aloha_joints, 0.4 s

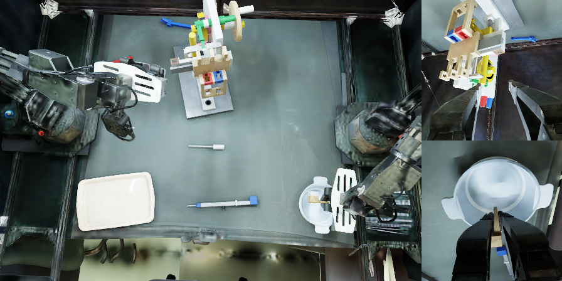R joints 57 -10 41 -6 58 -113, -216 -303 85, 3 7 -100, -99 11 -2, 5. L joints -21 -16 8 40 89 87, 35 135 330, 57 -32 -76, 32 93 -15, 34. Camera -303 -5 972, 27 2 -96, 4 -100 -1
[-0.360, -0.274, 0.133, 0.698, 1.560, 1.520, 0.53, 0.993, -0.177, 0.709, -0.111, 1.013, -1.964, 0.07]

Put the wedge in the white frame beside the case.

[-0.419, -0.157, -0.047, 0.671, 1.602, 1.728, 0.54, 1.031, -0.264, 0.585, -0.285, 1.161, -1.986, 0.00]
